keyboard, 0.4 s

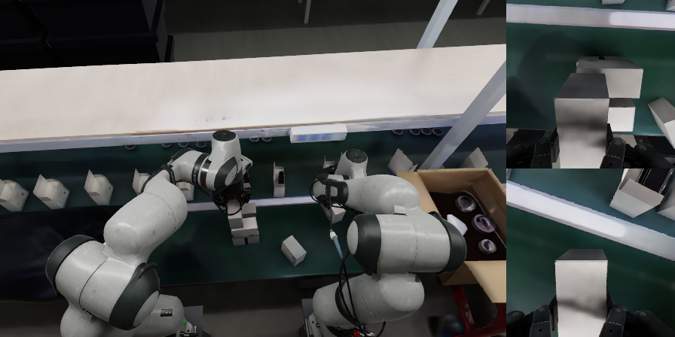R 324 1145 574, 0 100 0, 93 0 38, 49. L -88 1011 497, 2 98 -18, 99 0 11, 48. Camera 1272, -1 83 55, 100 2 0

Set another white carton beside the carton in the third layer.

R> w2 x1 L> f1 x1
